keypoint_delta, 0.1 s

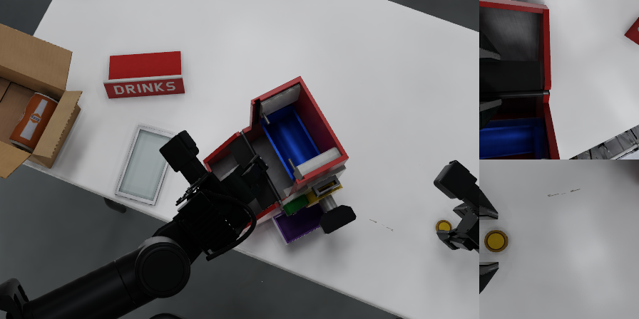R 384 1022 147, -16 98 14, 63 0 77, 48. L 18 971 235, 33 75 57, 69 -61 39, 42. Camera 1075, 0 97 25, 100 0 0

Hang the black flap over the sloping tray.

R500500500503500504497500497 L499504500493506496508493504
